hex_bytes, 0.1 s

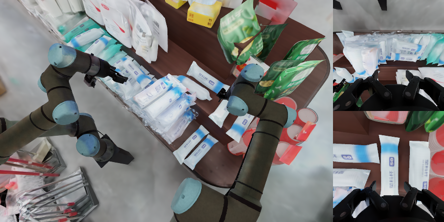R 297 827 350, 0 100 0, 77 0 -63, 88. L -260 663 458, 33 87 35, -72 0 69, 88. Camera 1188, -4 93 36, 100 5 0

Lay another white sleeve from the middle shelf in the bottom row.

85380A8018017F27F1000800800800800800800000
